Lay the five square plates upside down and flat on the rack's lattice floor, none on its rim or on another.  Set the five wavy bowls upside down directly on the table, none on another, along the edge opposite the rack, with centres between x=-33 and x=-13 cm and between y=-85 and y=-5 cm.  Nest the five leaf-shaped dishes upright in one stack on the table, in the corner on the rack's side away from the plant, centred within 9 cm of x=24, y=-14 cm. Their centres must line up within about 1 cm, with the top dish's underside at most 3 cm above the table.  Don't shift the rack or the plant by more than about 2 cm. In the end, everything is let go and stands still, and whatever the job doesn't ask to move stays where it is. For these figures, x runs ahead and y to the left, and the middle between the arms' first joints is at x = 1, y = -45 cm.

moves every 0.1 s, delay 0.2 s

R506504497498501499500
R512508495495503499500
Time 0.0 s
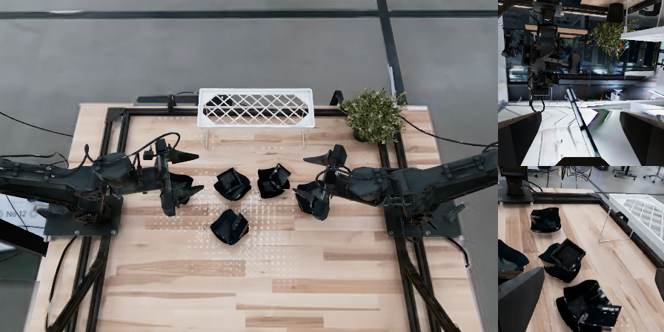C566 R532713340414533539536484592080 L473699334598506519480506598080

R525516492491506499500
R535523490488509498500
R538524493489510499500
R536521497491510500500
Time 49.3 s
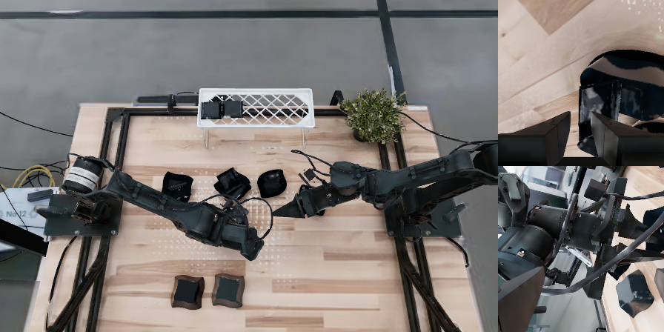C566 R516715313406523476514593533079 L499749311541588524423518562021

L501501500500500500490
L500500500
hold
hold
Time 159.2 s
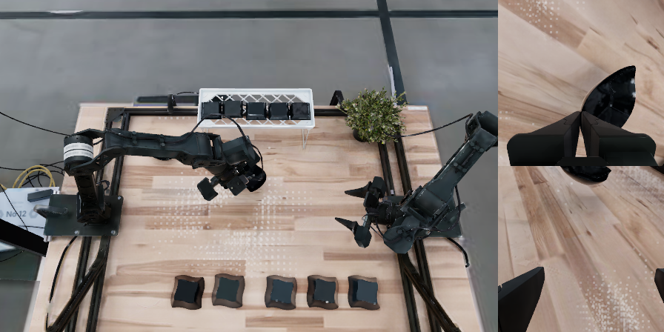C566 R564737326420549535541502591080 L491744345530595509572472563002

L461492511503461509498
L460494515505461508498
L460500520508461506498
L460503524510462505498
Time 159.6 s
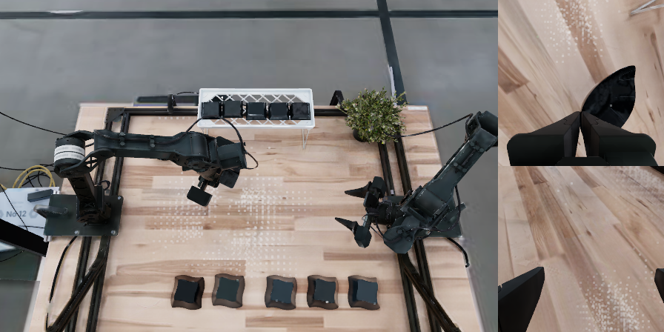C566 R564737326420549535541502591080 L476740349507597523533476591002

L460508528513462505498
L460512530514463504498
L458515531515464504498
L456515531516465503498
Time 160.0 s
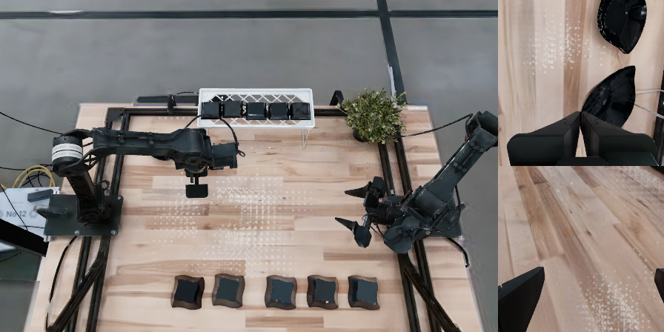C566 R564737326420549535541502591080 L460743360484591538485460590002

L459513526516469502498
L464510521515474502498
L478515513510484502498
L487521507506491501498
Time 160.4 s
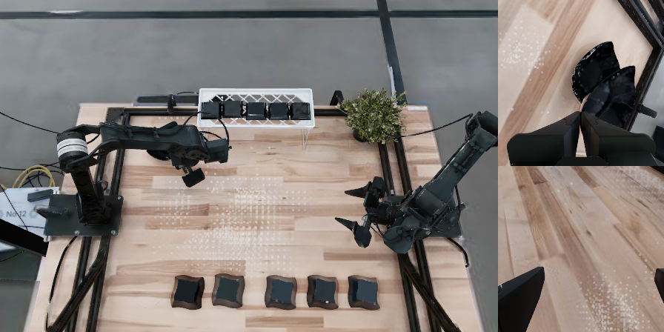C566 R564737326420549535541502591080 L444748372463581546453441565002

L495520502503497500498
L498516501
L500508500
L500503500
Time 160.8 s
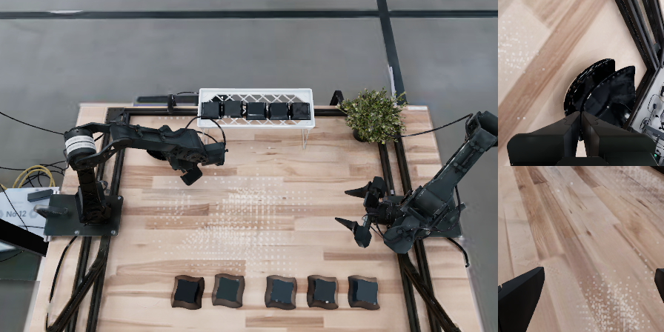C566 R564737326420549535541502591080 L440755373459578547448437558002

hold
hold
L501500500500500500514
L501500500500500500508
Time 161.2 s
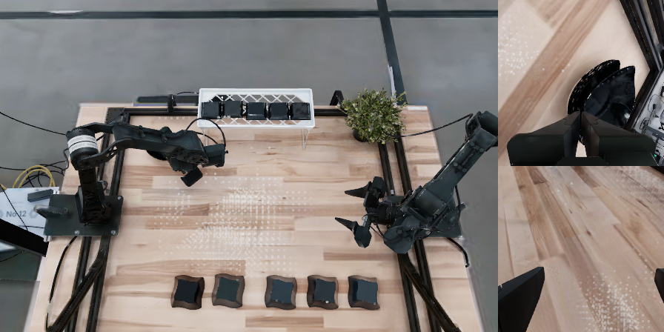C566 R564737326420549535541502591080 L440756373459578548448437558002

L500500500500500500505
hold
hold
hold
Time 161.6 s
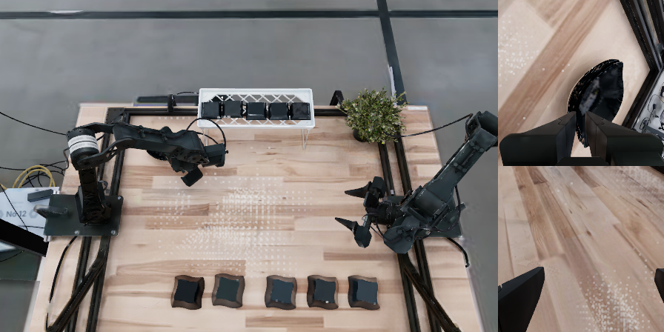C566 R564737326420549535541502591080 L440756373459578547448437558009

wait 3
L505494496
L508488492
L510477493499497498540
L510469497498494495540
L503464515497488489539
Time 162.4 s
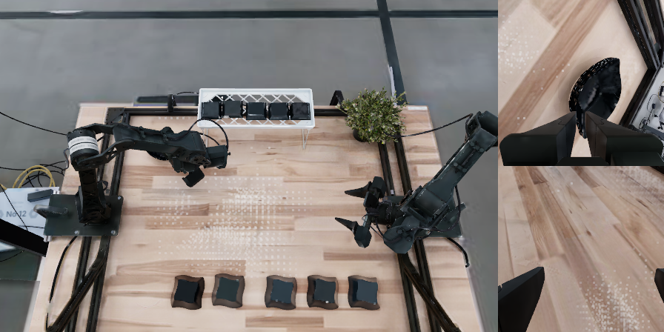C566 R564737326420549535541502591080 L443751371459578547447437558021

L496464531497484485520
L489468547498478480508
L485471554499475476500
L485481551501478477500
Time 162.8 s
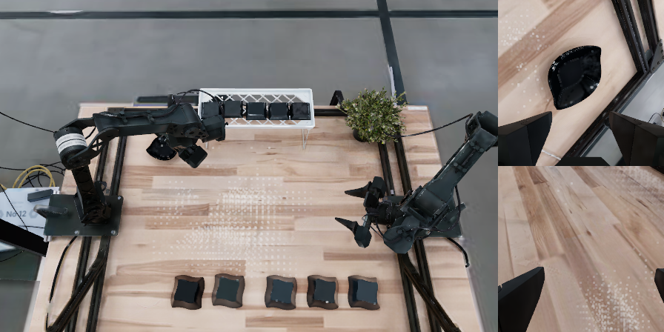C566 R564737326420549535541502591080 L443737382466587536425452545059

L487489544503483480500
L492495530503489487500
L494496520502493492500
L498498509502497496500
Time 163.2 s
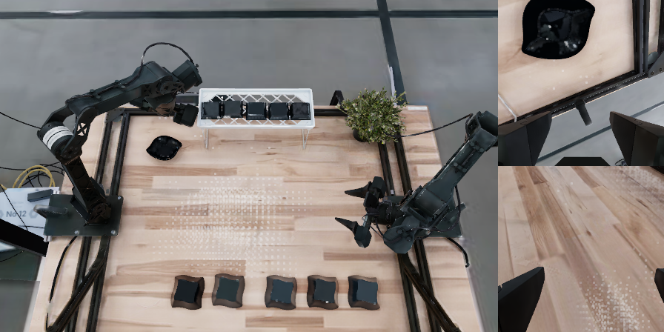C566 R564737326420549535541502591080 L437732401482593531406474521059

L500499503
hold
hold
hold
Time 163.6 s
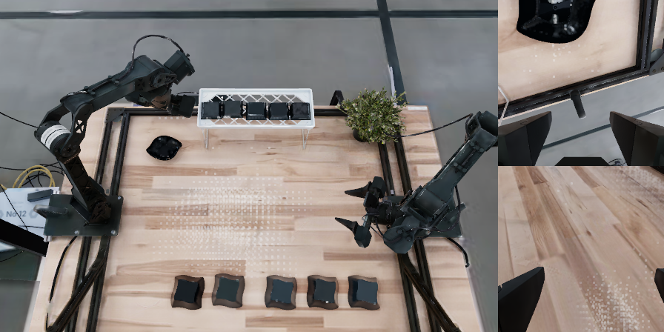C566 R564737326420549535541502591080 L437731403484593532404477518059

hold
hold
hold
hold
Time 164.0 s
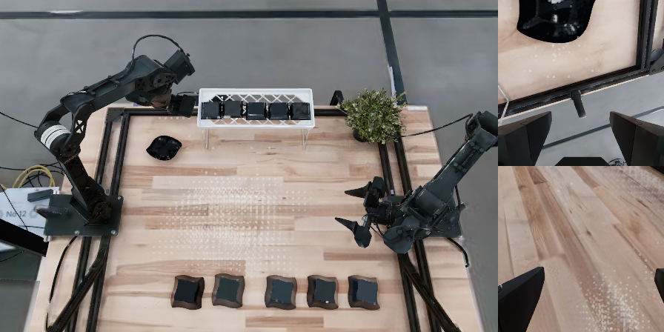C566 R564737326420549535541502591080 L437731403484593532404477518059

hold
hold
hold
hold
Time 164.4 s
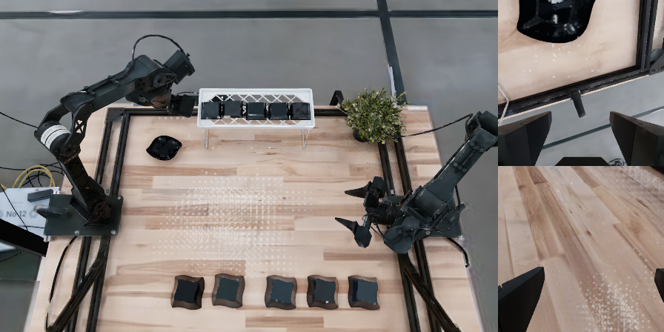C566 R564737326420549535541502591080 L437731403484593532404477518059

hold
hold
hold
hold
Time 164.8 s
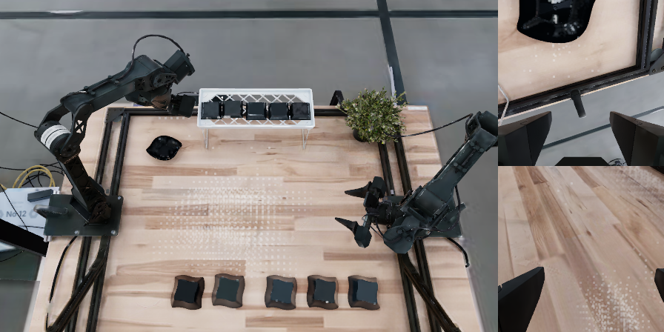C566 R564737326420549535541502591080 L437731403484593532404477518059

done
